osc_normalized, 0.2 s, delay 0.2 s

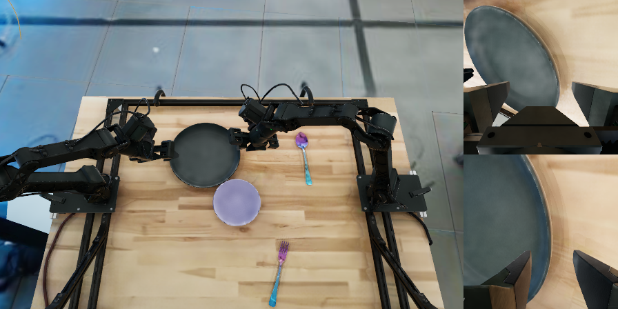R 158 -17 55, -6 47 -88, 10 -87 -48, 33. L 119 240 76, 16 -56 -81, 17 83 -54, 80. Camera -295 26 1030, 40 0 -91, 0 -100 0

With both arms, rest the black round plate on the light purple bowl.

[0.000, 0.000, 0.000, 0.000, 0.000, 0.000, 0.14, 0.011, 0.017, -0.028, 0.022, 0.087, 0.068, -1.00]
